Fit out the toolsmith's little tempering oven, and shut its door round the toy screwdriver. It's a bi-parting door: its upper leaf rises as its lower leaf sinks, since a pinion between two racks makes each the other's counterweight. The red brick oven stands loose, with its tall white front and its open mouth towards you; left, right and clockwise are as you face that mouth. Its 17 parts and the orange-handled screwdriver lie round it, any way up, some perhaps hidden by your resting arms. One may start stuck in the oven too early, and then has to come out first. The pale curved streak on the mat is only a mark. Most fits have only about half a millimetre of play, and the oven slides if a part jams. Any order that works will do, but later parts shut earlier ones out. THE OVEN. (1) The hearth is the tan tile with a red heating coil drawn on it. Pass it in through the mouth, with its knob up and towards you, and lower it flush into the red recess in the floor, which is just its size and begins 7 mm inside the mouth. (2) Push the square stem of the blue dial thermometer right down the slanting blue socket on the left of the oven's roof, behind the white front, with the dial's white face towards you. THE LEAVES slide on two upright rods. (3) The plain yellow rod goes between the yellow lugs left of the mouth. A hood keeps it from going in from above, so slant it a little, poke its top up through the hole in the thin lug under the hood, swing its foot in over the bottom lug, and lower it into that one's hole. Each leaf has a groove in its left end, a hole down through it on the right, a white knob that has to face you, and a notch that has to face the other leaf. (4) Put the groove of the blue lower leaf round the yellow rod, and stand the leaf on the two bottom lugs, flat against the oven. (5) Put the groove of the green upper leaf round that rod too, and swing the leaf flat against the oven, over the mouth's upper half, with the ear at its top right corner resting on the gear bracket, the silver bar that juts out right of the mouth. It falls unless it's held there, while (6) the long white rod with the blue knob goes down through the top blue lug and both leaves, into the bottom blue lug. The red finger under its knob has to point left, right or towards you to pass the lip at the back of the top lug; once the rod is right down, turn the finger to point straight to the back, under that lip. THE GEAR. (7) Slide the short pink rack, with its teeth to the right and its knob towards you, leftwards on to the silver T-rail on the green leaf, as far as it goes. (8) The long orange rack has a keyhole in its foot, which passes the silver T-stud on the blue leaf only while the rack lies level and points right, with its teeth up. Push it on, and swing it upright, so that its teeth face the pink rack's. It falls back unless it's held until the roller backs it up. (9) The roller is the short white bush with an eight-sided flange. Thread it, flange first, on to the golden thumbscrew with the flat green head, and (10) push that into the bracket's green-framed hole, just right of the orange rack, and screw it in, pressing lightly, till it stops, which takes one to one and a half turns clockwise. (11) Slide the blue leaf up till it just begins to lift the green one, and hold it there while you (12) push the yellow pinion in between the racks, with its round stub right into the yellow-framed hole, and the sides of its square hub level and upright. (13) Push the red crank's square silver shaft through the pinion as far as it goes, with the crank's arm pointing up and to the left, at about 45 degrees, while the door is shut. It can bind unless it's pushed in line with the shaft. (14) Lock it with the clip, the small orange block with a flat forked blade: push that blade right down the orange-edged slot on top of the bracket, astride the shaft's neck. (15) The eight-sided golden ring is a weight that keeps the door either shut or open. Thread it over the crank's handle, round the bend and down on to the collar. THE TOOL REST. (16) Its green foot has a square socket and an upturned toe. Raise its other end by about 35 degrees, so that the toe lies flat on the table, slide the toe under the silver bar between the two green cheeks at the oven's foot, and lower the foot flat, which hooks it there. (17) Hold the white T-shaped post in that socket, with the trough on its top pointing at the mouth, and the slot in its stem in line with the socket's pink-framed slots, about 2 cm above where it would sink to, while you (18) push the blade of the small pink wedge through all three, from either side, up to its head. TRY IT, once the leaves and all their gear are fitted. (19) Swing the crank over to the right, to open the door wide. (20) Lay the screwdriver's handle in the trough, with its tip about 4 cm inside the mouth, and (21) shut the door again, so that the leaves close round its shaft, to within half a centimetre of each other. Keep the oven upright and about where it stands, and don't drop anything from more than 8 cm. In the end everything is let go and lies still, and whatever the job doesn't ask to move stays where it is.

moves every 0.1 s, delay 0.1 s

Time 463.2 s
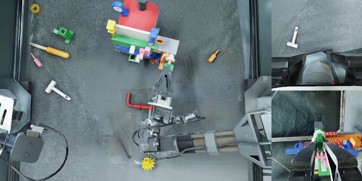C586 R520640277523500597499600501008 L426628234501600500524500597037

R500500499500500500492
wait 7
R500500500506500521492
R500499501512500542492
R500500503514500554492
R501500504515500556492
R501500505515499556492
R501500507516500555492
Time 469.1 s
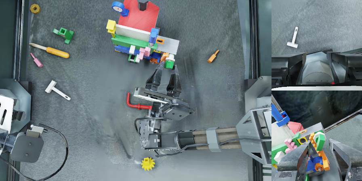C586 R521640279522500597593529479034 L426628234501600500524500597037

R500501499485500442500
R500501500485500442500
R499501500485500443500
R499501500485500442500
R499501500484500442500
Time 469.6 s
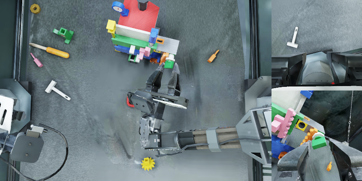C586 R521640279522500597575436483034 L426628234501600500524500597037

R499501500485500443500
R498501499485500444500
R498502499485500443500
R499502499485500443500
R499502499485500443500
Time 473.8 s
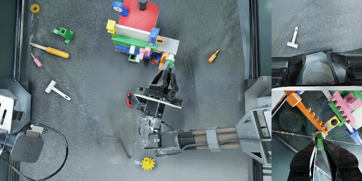C586 R521640280522501597424437518010 L426628234501600500524500597037

R501502503507500528491
R501502503508500529491
R500501504508500529492
R501501504508500529492
R500501504508500529492
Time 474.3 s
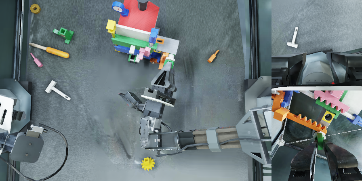C586 R521640279522501598458410510008 L426628234501600500524500597037

R501501505508500529492
R501500505508500530492
R500500505508500530492
R500501505507501530492
R500500505507501530492
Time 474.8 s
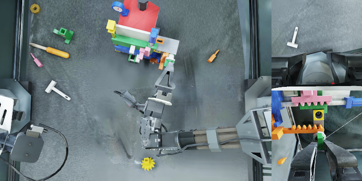C586 R521640280522500598504400499008 L426628234501600500524500597037

R500500505508501530492
R500500505508501530492
R500500505508501530492
R500500505508500530492
R500499505508500531492
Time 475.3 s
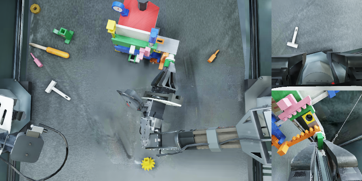C586 R521640280522500598548413489008 L426628234501600500524500597037

R500500500500500500492
R500500500500500500492
hold
R500500501501500505492
hold
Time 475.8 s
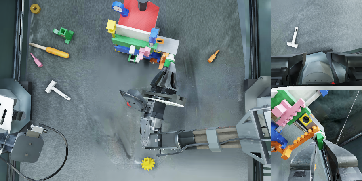C586 R521640280522500598558420487009 L426628234501600500524500597037

hold
R500500501500500502520
R500500501500500502520
R500500501500500501516
hold
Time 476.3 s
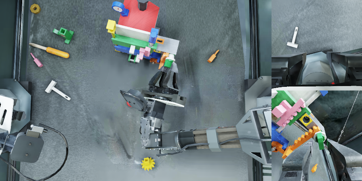C586 R521641280522500598559421487026 L426628234501600500524500597037

hold
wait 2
R497499489
R495499480
R494500472498501497500
R492502467495501493500
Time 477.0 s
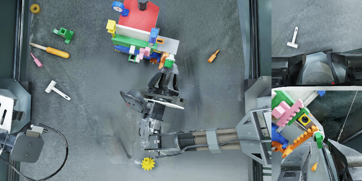C586 R521640277523501597560421487027 L426628234501600500524500597037

R497505466487504484500
R502506467480507477500
R507509469474507471500
R511511470470507469500
R513512472467505470500
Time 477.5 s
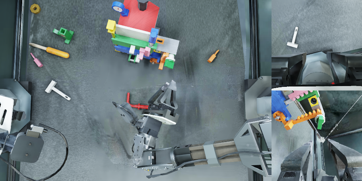C586 R522642265533516593531405505027 L426628234501600500524500597037

R513511473465504471500
R512509474463502474505
R511507475462501475505
R509506476460499478505
R507507478459498480500
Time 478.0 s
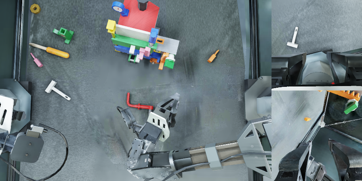C586 R528648255550542576488417554032 L426628234501600500524500597037

R504507479458496482500
R501507478457494484500
R498507477456492487500
R496506476455492490500
R492506475454490493500
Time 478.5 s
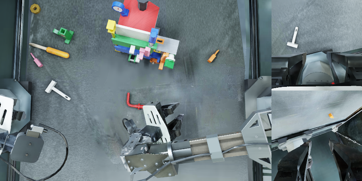C586 R531652246561563547463471588033 L426628234501600500524500597037

R490505475454489495500
R487505473454488499505
R485504473454487502505
R481504472454486506505
R477503472454486509500
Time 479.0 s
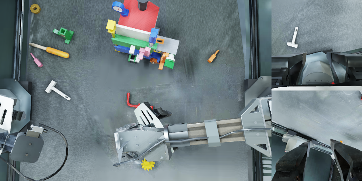C586 R527656236562578511446533577038 L426628234501600500524500597037

R474504471455485512500
R472504470455485515500
R471507469457485517500
R469508468458486520500
R467509467460486524500
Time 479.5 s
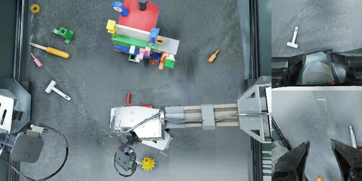C586 R517658225550581471424558529039 L426628234501600500524500597037

R467511467462487526500
R472513466465489527500
R479517466468490526500
R490519469478494519500
R498520472486497512500
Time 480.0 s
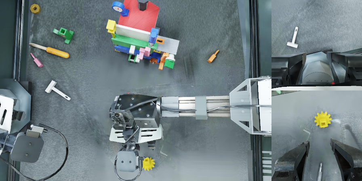C586 R506663212530573439405529487039 L426628234501600500524500597037

R501514481492499505500
R501507486495499502500
R501503490497499501500
R501501491497499501500
R501501491497499500500
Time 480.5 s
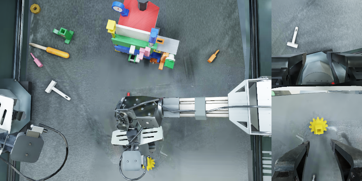C586 R506667209526571434403521485039 L426628234501600500524500597037

R501500491497499500500
R501500492497499500500
R501500492
R501501492
R501501492
R501501492
R501501492
R501501492
R501501492
R501500493
R501500495
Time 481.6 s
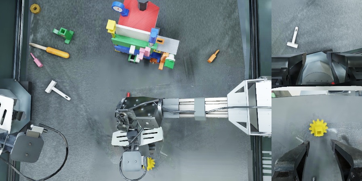C586 R506667207526569433403521484039 L426628234501600500524500597037

hold
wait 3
R500503498
R501505496
R502506495
R503506494
